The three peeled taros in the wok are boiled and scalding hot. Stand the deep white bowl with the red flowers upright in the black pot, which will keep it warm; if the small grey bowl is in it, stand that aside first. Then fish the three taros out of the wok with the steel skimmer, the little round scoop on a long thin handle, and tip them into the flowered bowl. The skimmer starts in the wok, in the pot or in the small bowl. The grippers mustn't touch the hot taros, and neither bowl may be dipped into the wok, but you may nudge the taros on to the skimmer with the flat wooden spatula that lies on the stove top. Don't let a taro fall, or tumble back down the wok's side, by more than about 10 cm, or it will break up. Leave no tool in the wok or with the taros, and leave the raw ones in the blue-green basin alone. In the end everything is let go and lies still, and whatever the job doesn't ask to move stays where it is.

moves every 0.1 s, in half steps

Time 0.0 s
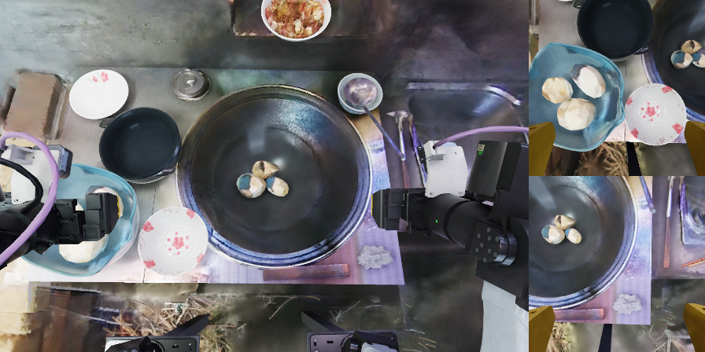C570 R565626283499590544600499504093 L426621281498587550600501504093

R500504506503508507460 L512510497499500503460
R503508512504514516460 L524520496498500505460
R503518527509532533477 L553544491494498511468
R504522542516548550500 L573554487497494519488
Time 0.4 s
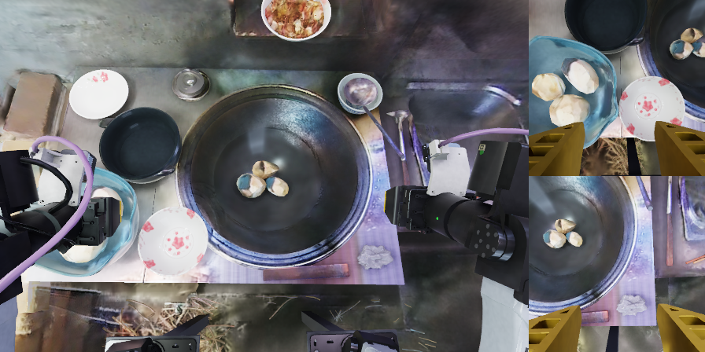C570 R566628284498590544600503499053 L431626281498589545600502500048

R501526554523562564500 L586564483499490524494
R498518564528570573500 L584570484501484528500
R496508569534574577500 L580572490503478527500
R498498572539576577500 L578574494503474529500
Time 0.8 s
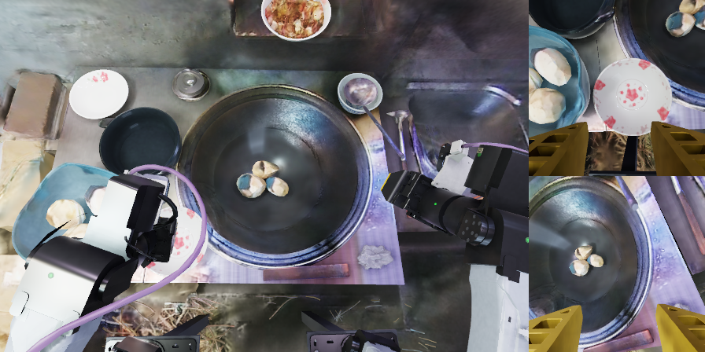C570 R568639291488585552585536462051 L453642276487591539598517492042

R499494574541578578500 L580578495503472529500
R501490575542580580500 L583586496502474530500
R506488578541578578500 L572586496503474527500
R511482578543578577500 L561584496504476524500
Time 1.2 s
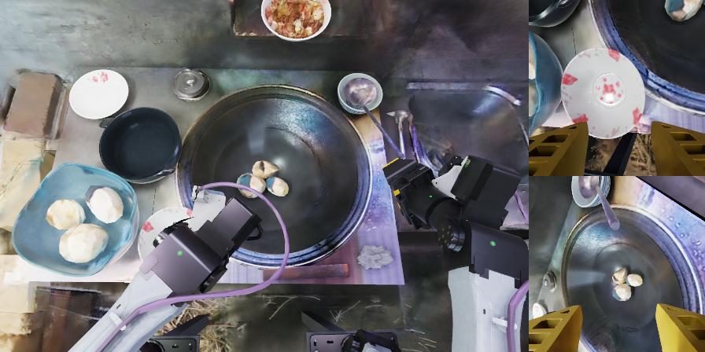C570 R569647300485573566547564440051 L470657274473590534595531494042

R521482571540568565500 L530580500506478519500
R529482564538556555500 L509580505506482515500
R539482553533538536500 L484574509508486510500
R551490544527524523500 L475570513508490508500
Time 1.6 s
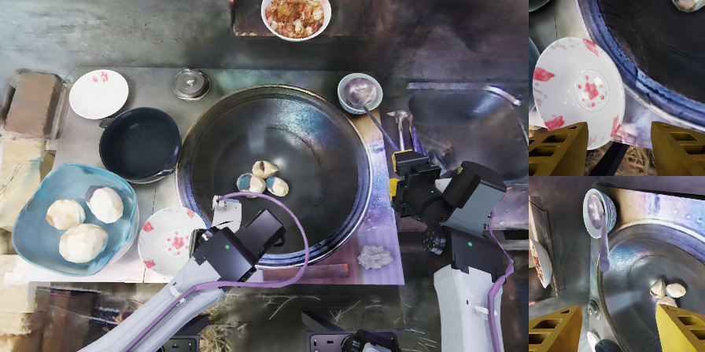C570 R573650307490562578512578439051 L473670273466588533593536499042

R544496533519510514500 L477554512507494506500
R530504524512502508500 L478540516506494504500
R510496518510498504500 L484522513506496504500
R501490513510496504500 L485512511505498507500
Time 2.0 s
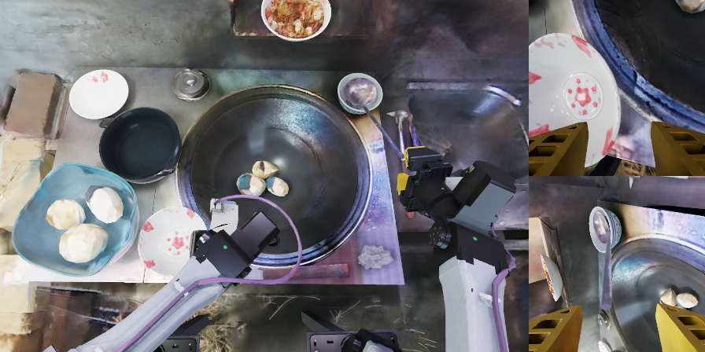C570 R578651309491559580507581441051 L472676274467588534594534502042

R498490510510496502500 L485506506501498508500
R497494508508496503500 L482504503499498509500
R498496505506498504500 L480504500500498511500
R498496505506498504500 L480502500500498511500
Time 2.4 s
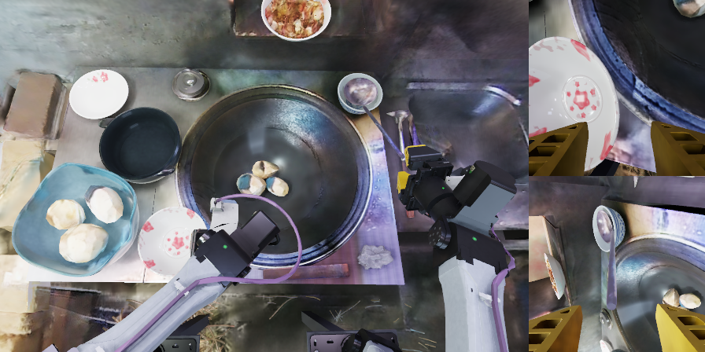C570 R578650310490557581507582443051 L472676275467587535594534503042

R500496504 L482504499498498510500
R499496503 L486502497499498507500
L490502496
L493500494
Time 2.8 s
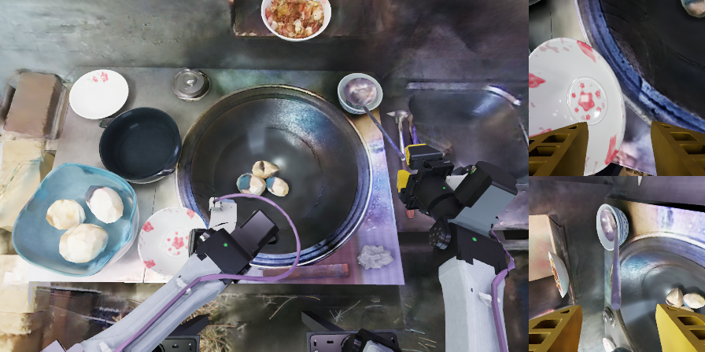C570 R578650311489556582506583445051 L471677276464586535593537504042

L495498493
L498498494
L498498494
L498498494
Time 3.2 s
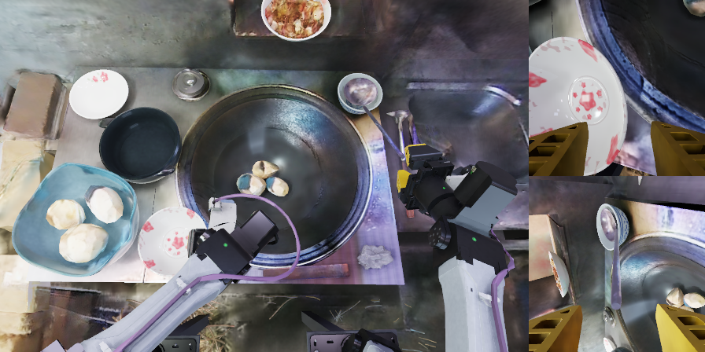C570 R578650311489555583506583445051 L470677275463586535593538504042

L498498496
hold
hold
hold
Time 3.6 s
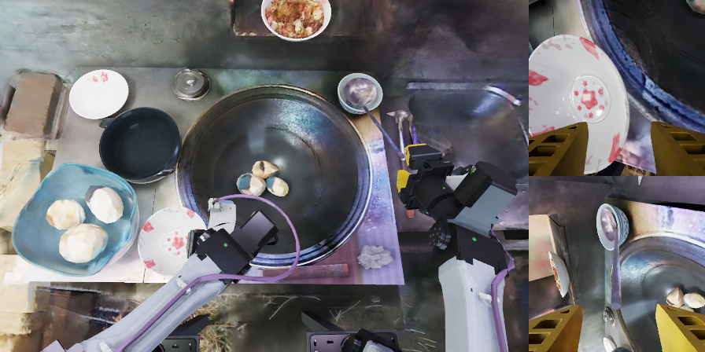C570 R578650311489555583506583445051 L470677275463586534592538503042

hold
R498504510500498494500 L501510502499500498492
R495506519501498487500 L499522503499500498492
R493518540501498482500 L493542503499500498495
R492524558502498478500 L492556508
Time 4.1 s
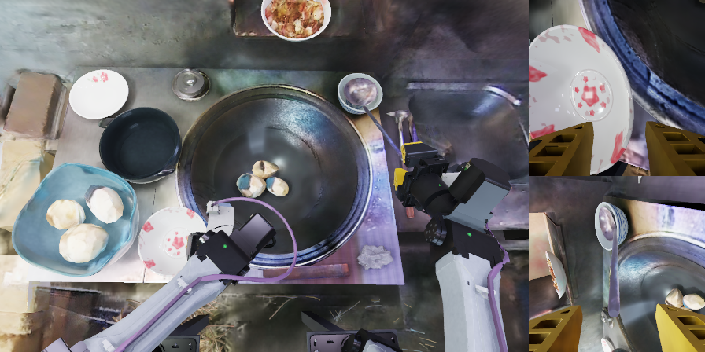C570 R577653313489556582508583444051 L468680273461586532591540503034

R496532569502500480500 L497552514
R504528572506502482500 L504542520504502494500
R510510565509502485500 L512526523506504493500
R509494559512502486500 L513516521506504493500
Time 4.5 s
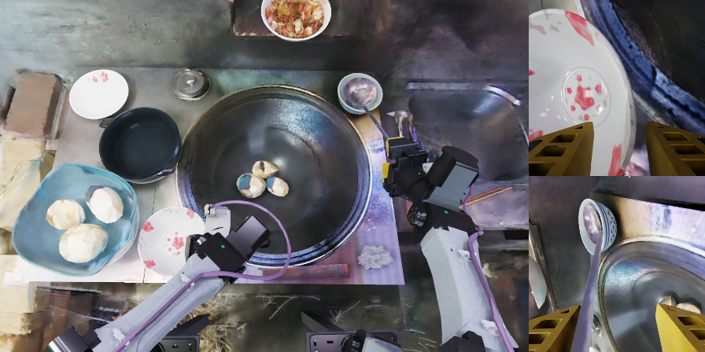C570 R575663321489560579511580441051 L466685273461586532591540504034

R509474546514502488500 L512510519504504494500
R508466536512502488500 L511510515504504494500
R506464526511502491500 L508508514502502495500
R507466523510502492500 L508508514
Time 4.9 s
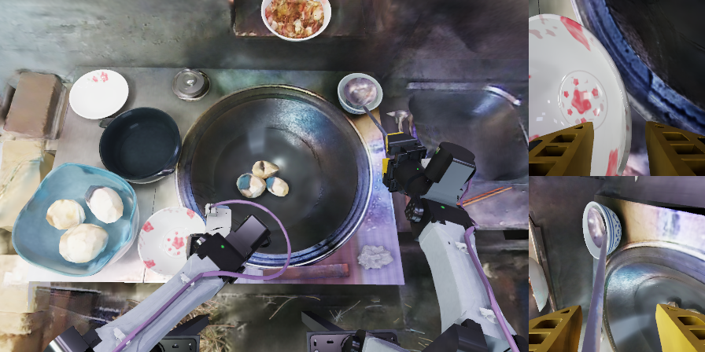C570 R576663323490559580512581443051 L467686274462586533592539504034

R505472522510502492500 L507506512
R504472520508502492500 L508506508
R503476518508502492500 L508504503
R502486510504502494500 L504502500
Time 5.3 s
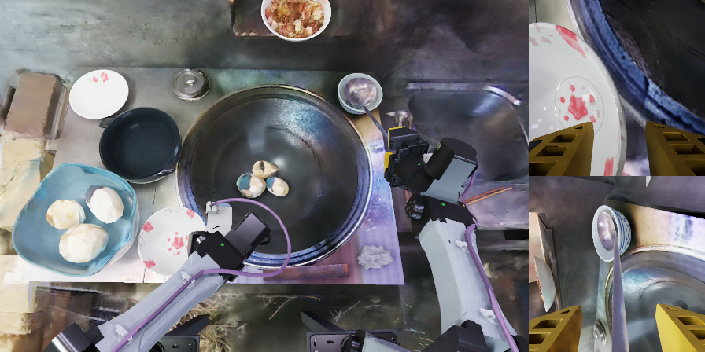C570 R576659326493556583514583446051 L467686276463586534592538503034

R503496503
hold
hold
hold
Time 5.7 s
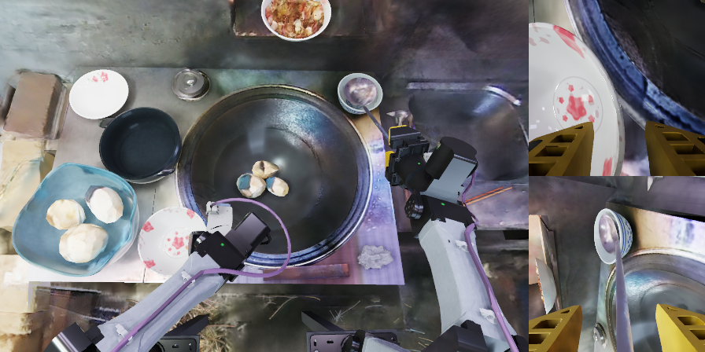C570 R577659326494556583514583446051 L468686276463587534592538503034

hold
R500502500500498500460 L499500498500500500466
R500502500500498500460 L499500498500500500466
R500502500500498500469 L499500498500500500487
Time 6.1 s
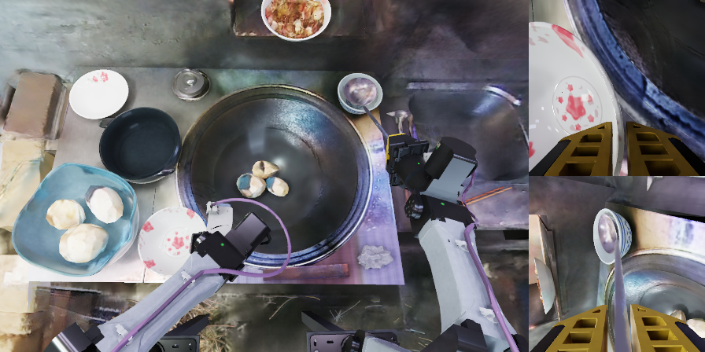C570 R577660326494556583515582445010 L468686275463587534593538503006

R497500499500498500488 L499500498500500500495
R500498500500500500493 L500500500500500500495
R500498500500500500493 L500500500500500500495
R500498500500500500493
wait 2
R500490500 L502494499
R500482500 L504490498
R499456498 L511472500
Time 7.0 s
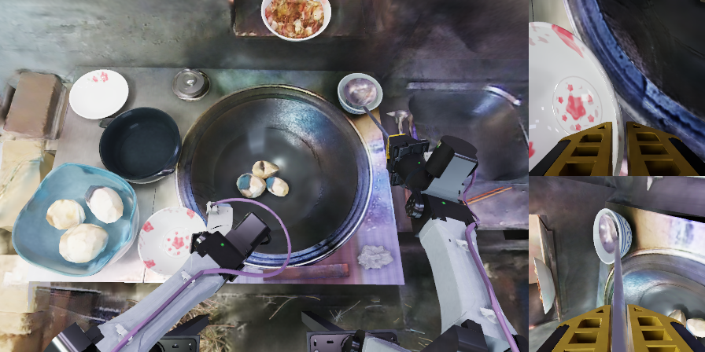C570 R577659326494557582515582445008 L468686275463587534593538503006

R499430498 L516452502
R494400492 L523424508
R489378485504498500493 L524400516
R461382458501496502493 L514384533504500505495
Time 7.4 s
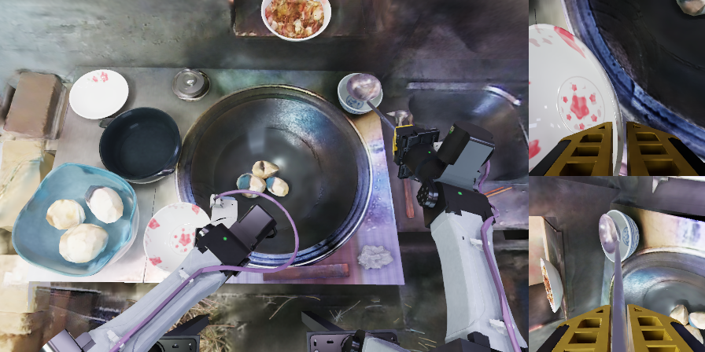C570 R577651327494559580514580442008 L472680277467589533594534503005

R435390432499492503493 L501378543502500510495
R402418400494488507493 L477394564499500513495
R388440382489488509493 L456410581497502514495
R387458376486490512493 L431436600495504515495
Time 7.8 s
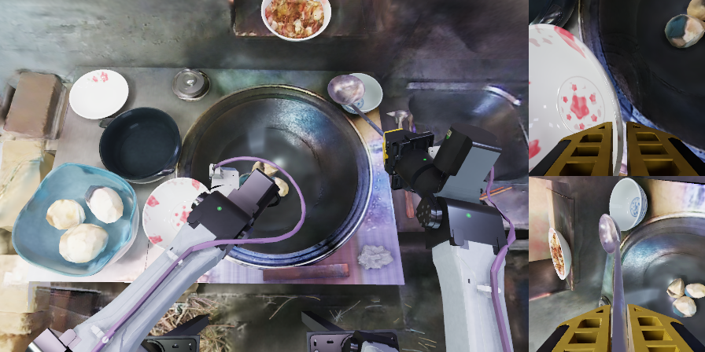C570 R562636314486561578519579442008 L473664290469589534595530507005

R394476375481492512493 L424452614496506512495
R423494398483498511493 L430462618498510510495
R448508418482502510493 L437466619500512506495
R480514448488508507493 L456466597504514505495
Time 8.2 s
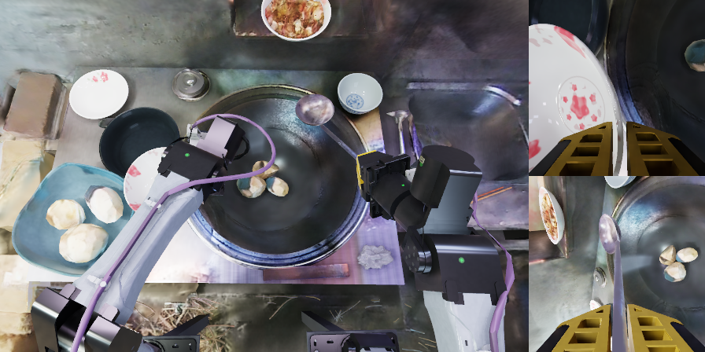C570 R547632301479565573521576438008 L461663308468590530595532507005

R495512467492508506493 L471464575506512504495
R502506480497508503493 L487464547508512503495
R502500484500506504493 L498464531508508503495
R501498487502506504493 L498466520509506505495
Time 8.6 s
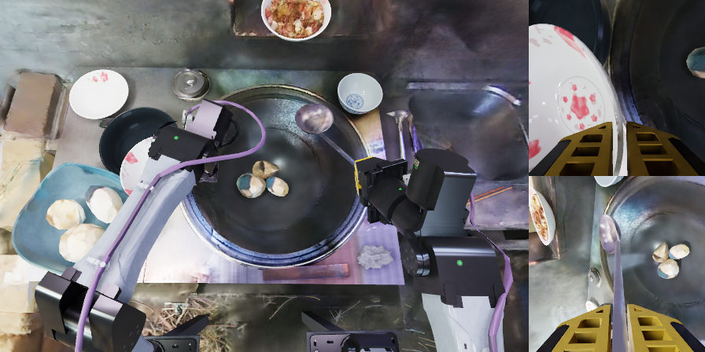C570 R547634300480568571520574435008 L459663313470591530595531503005

R501496487502506506493 L495466519511504506495
R499496487502504504493 L494468518509502507495
R499494492 L494468518511502506495
R499496498 L494470516509502507495
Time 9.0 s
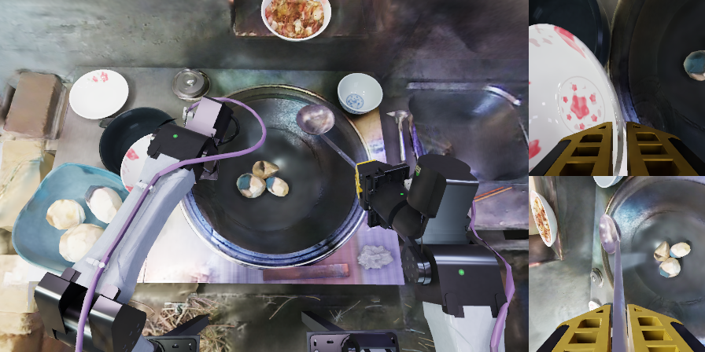C570 R547633298480567572517575436008 L460661315471590532595530502005

L491478510507500506495
L492484506505500507495
L492490501504500505495
L493494499
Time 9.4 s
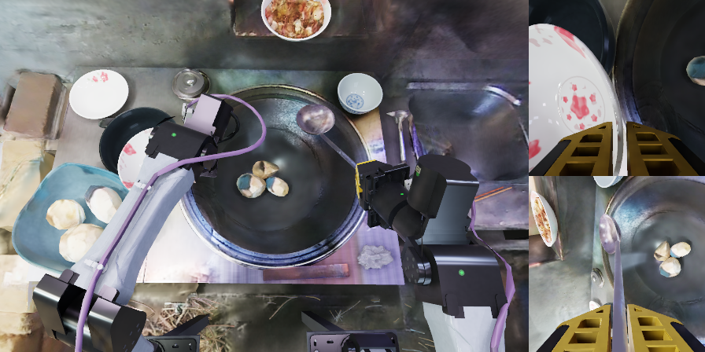C570 R547633298480567572517575435008 L459659316469589534595532502005

L497496499
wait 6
L498500496
L498500496
L498500496
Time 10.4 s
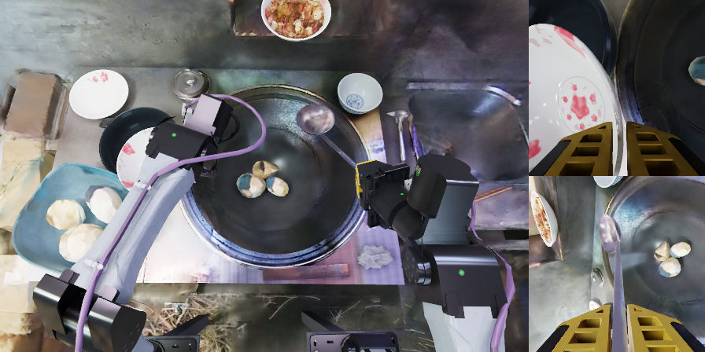C570 R547633298480567572517575435008 L459659316468589534594533503005

L498498496
L499496498
L499496498
hold
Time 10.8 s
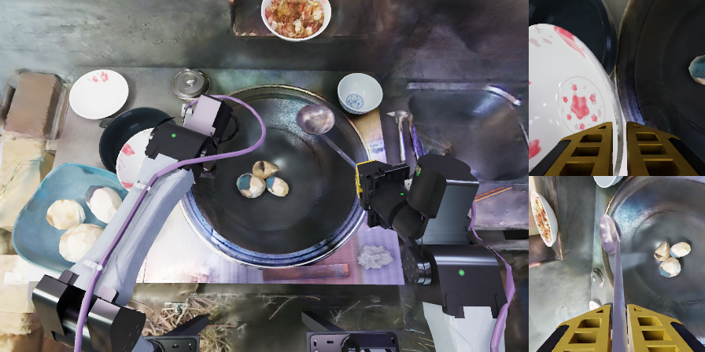C570 R547633298480567572517575435008 L458659316468589534594533502005

hold
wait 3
L493502514
L487502525
L469500554
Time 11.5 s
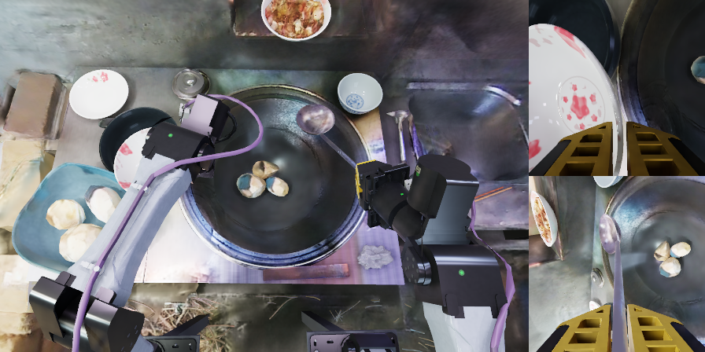C570 R547633298480567572517575435008 L457658316468588534594533503005

L454500582500500500495
L448508604
L447526607496504500495
L454550582491506493495
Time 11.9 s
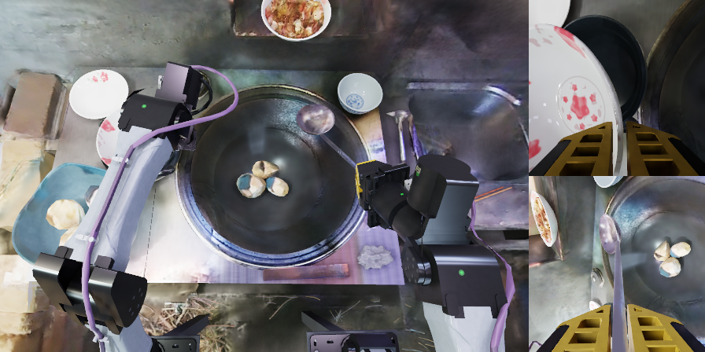C570 R547633298480567572517575435008 L446656331466587536594534507005

L463564563491508484495
L475578539492508475495
L484582535498508470495
L494586533503508471495
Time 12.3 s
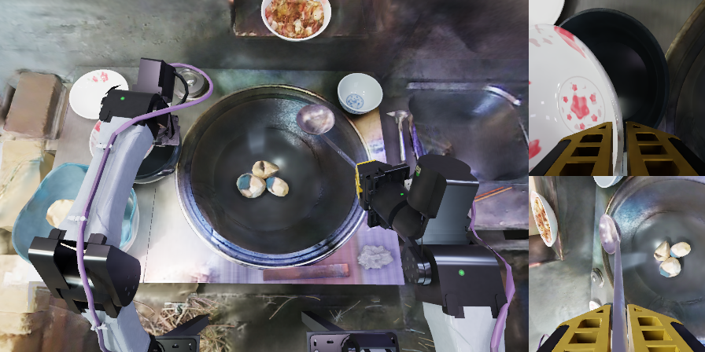C570 R547633298480567572517575435008 L437664333472591531596528505005

L502584530504508472495
L508562536510506476495
L509548537511504480495
L506540530508504484495
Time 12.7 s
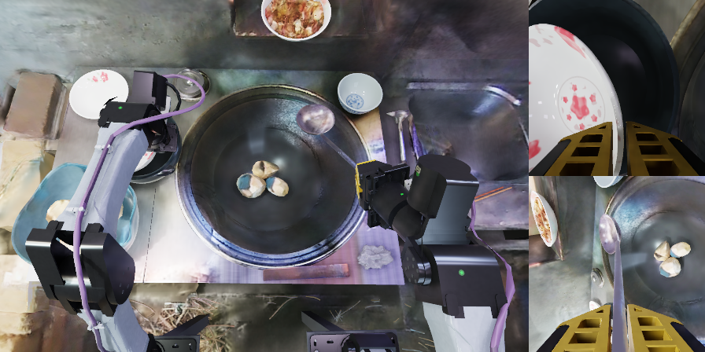C570 R547633298480567572517575435008 L436673334478593531598522504005

L504532526508504488495
L506528524506502489495
L506524519504500490495
L504522516502500490495
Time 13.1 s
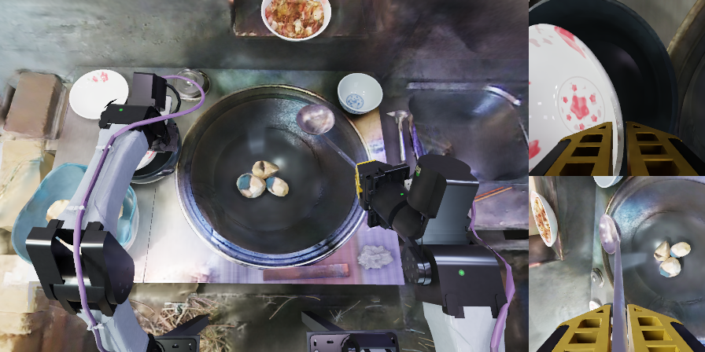C570 R547633298480567572517575435008 L436674335480592533598521503005

L504522516502500490495
L504522516502500490495
L504522516502500490495
L504520514502500490495
L504520509501500493495
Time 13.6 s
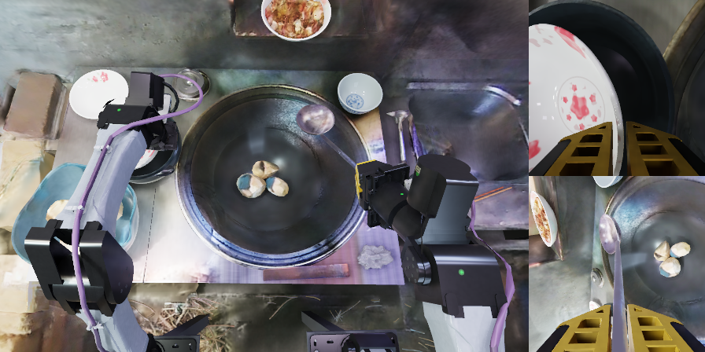C570 R547633298480567572517574435008 L436674336483592535598518503005

L502520506
L501520502
L500518500
L499516498
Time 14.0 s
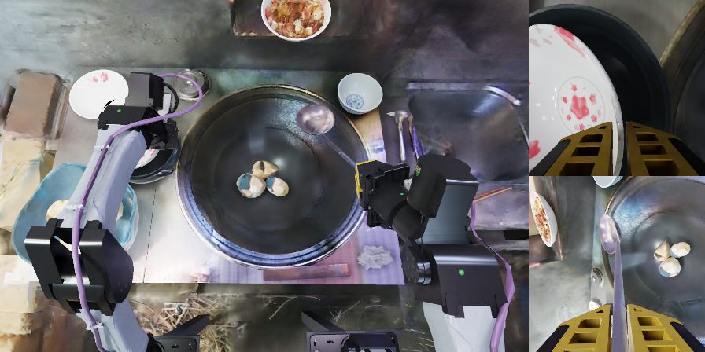C570 R547633298480567572517574435008 L437675337484592536599516502005

L499516498
L498506496
L497490499
L497490499
L497490499
L497490499
L497490499
L497492499
L497492499
L497492499
L497492499
L497492499
L497492499
L497492499501498502539
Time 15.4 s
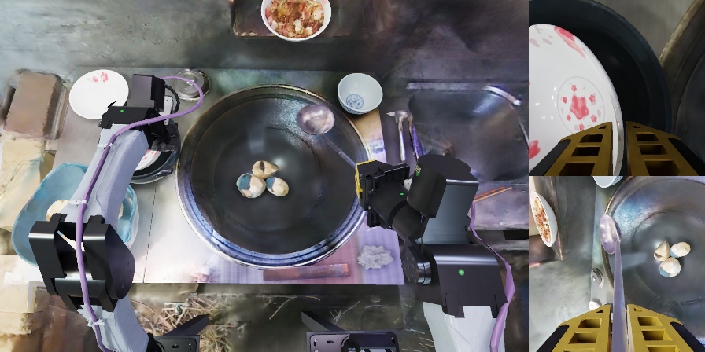C570 R547633298480567572517574435008 L437678337484593534599516502011

L497492499501498502539
L504492498500500500526
L510494498
L513494499
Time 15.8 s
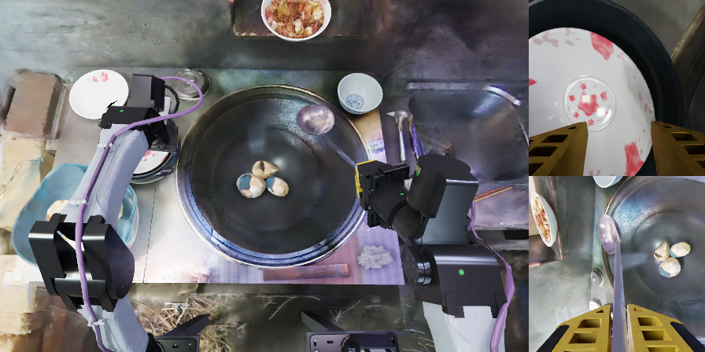C570 R547633298480567572517574435008 L435678337481592534598519504043

L515494500500502494500
L517486499501502493500
L521480498500502494500
L526464496500502494500
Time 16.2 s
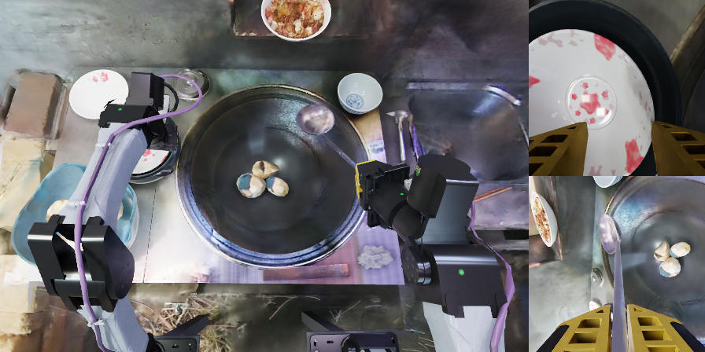C570 R547633298480567572517574435008 L435676337481592534598519504043

L532448493500504496500
R483506490492498497493 L537432489500504496500
R467512479485496495493 L542422480498504494500
R431526453467490488493 L546406474496504495500
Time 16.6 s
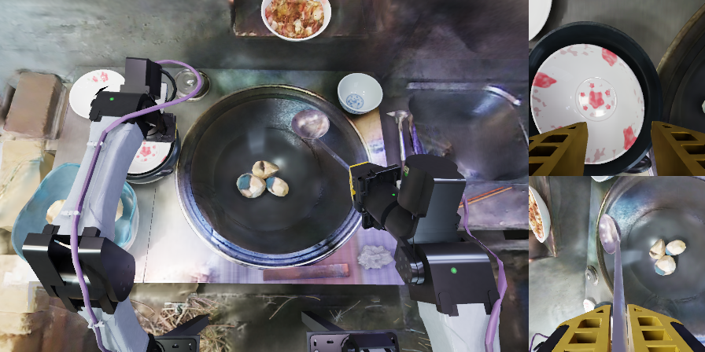C570 R543635296479570568521571433008 L437663337481591536598518506043

R407530433452490483493 L543396467494504496500
R389534416440490480493 L525404446501508491500
R393544404432494477493 L507422428504512490500
R417558422432500472493 L474448400516520480500
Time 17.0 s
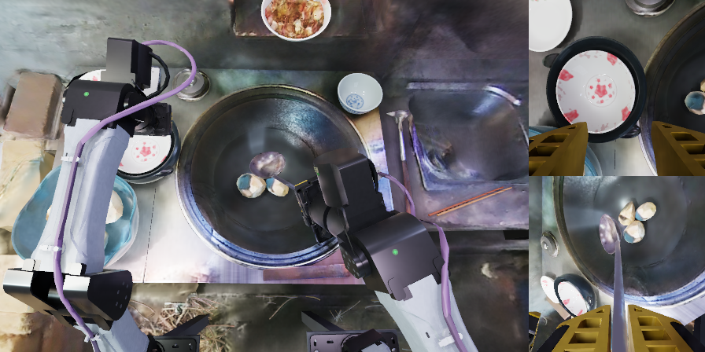C570 R519640287476587543538549422008 L440644330484589542599515505043

R439568441435506469493 L450454395530528474500
R467572483445510471493 L427460403545534473500
R485572517454512474493 L427452429558540472500
R502558525467512479493 L434462441556548479500
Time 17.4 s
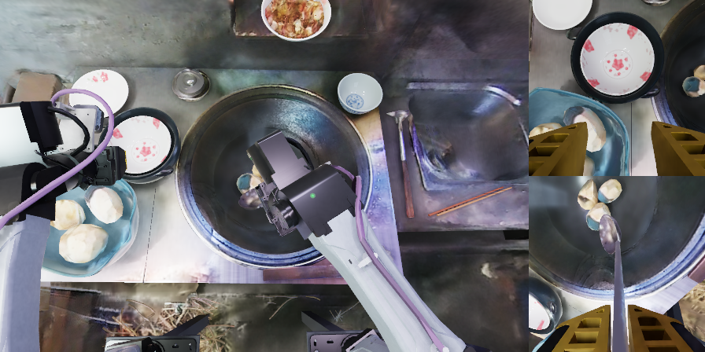C570 R508652287486597519544523413008 L422636306497582556600502503043

R506544519475510482493 L437472442550554484500
R517518504482510488493 L436480436546556490500
R523502493487510490493 L436482429544558490500
R528496484488508492493 L443486426541558494500
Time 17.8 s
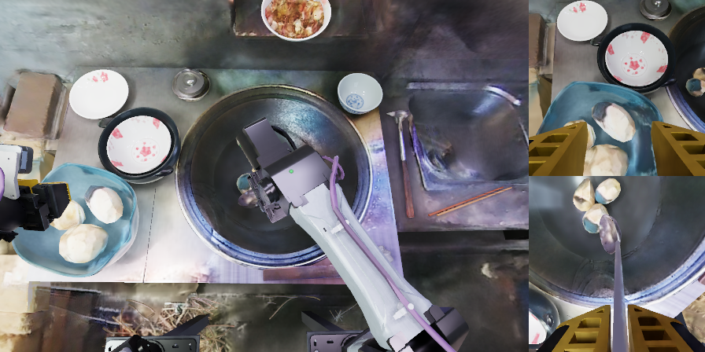C570 R506657292489598516544519412008 L403631290507570571600499492043

R528498480487508490493 L452490422538560493500
R528498480487508490493 L480494441531556491500
R528498478487508490493 L494494466526548489500
R524502479488506492493 L518498490521540489500
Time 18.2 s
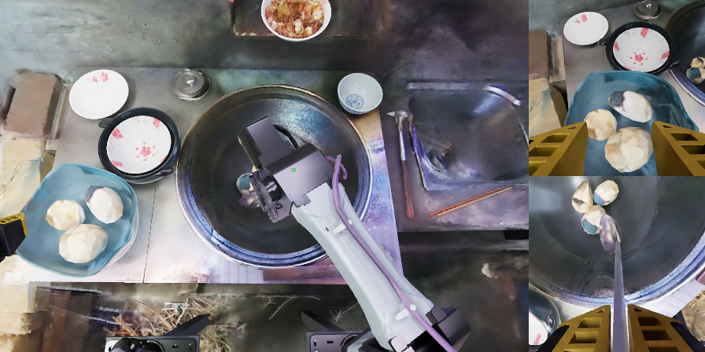C570 R507656291489598515543518411008 L394630278517563575597501476043

R520506481490506491493 L528498506517530489500
R515506485492504492493 L525500509514522488500
R511504489495502493493 L518502512512514486500
R505502496 L512504512510512487500
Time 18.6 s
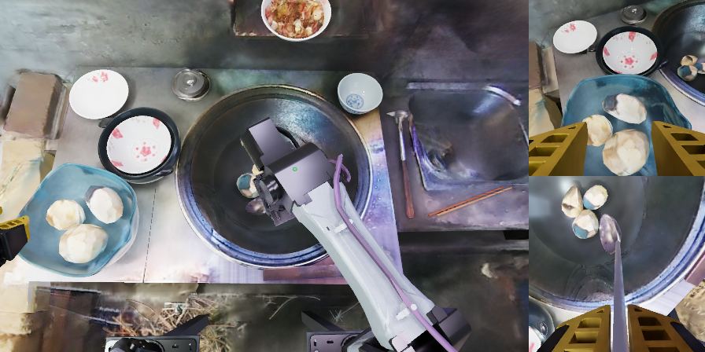C570 R509656289493599511541513410008 L396629278523561576595502469043

L510504513510510487500
L507504512508508488500
L508500508505504491500
L506498504504502494500
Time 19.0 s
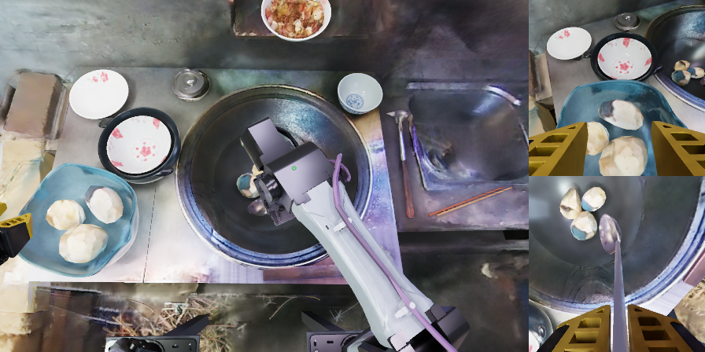C570 R509656289494599511541512410008 L397629279528558577594500465043

L504500500
hold
L500504500
L499506498
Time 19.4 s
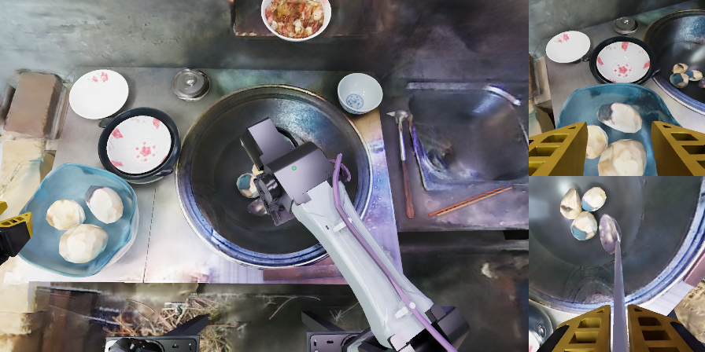C570 R509656289494599511541512410008 L397629279529556577594499465043

L499506498
L499506498
L500504500
L500504500
L500504500
L500504500
L500504500
L500504500
L500504500
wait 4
R500514504498500501493
R499528507
R498550512495500498493
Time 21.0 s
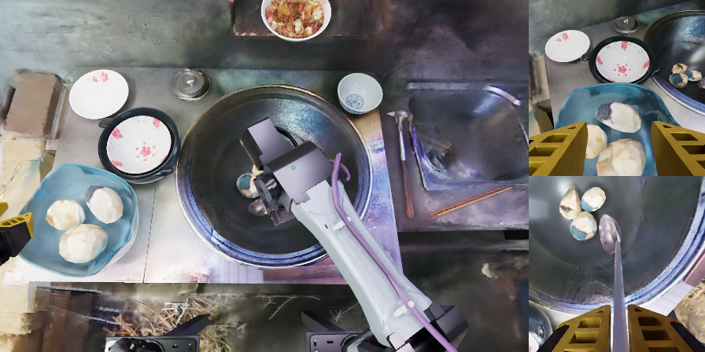C570 R509657289494599510541512410008 L397629279530556577594498465043

R500570515492500497493
R501582519490500498493
R502584521493500499493
R497572523499498503493
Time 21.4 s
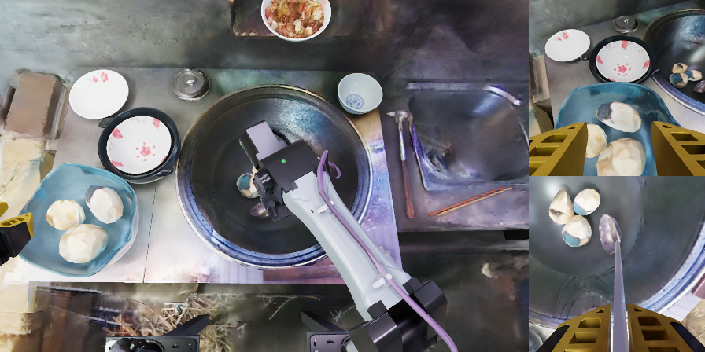C570 R509667292497600506540507409008 L397629279529557577594498465043

R491564525504498505493
R486556530509496507493
R485552532509498507493
R486540538512498508493
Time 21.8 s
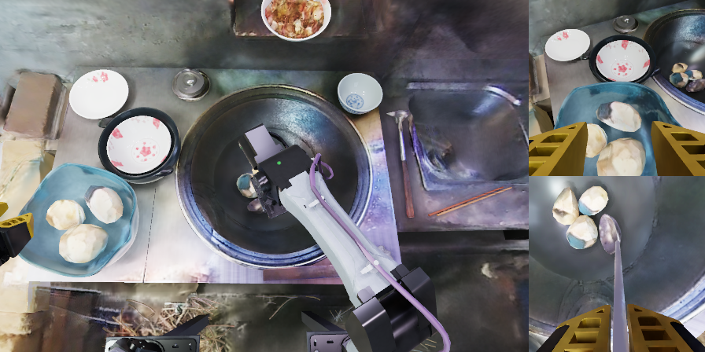C570 R507674296495599510540511409008 L397629279529557577594498465043

R487530542512498508493
R487522547515498509493
R485516556519496509493
R479508565522496512493
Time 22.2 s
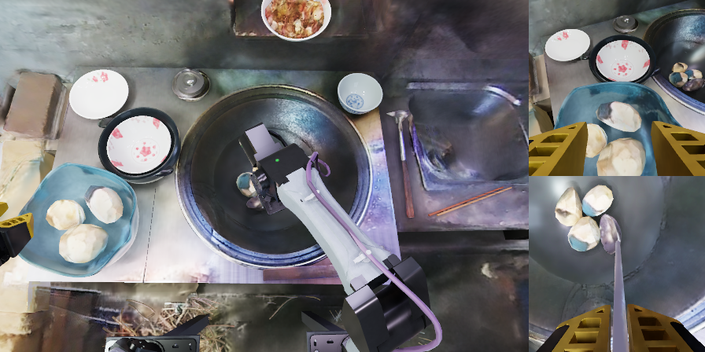C570 R507678298495599510540512409008 L397629279529557577594498465043

R476500573525498513493
R473492581528498514493
R469482587533498517493
R467474592536498518493
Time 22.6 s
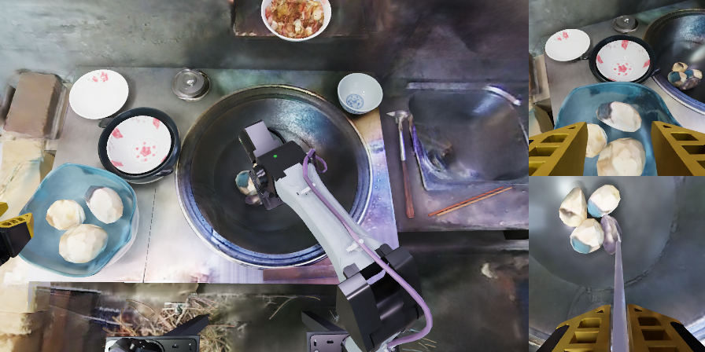C570 R506680302494599512540513410008 L397629279529557577594498465043

R467468598538498519493
R468462605540498518493
R466460605541498520493
R466456605541498520493
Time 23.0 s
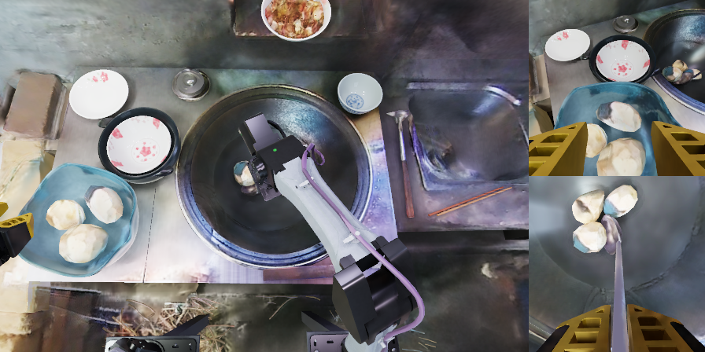C570 R505680308491598516540519410008 L397629279529557577594498465043

R465452603543498519493
R464446606543498519493
R462442611545498520493
R461434618549498523493
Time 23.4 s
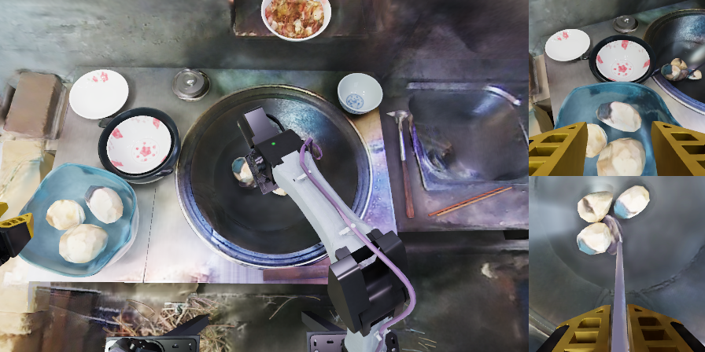C570 R503681313490598519540521411008 L397629279529557577594498465043

R461430620550498522493
R461428620550498522493
R463424619553500523493
R468426609552500521493
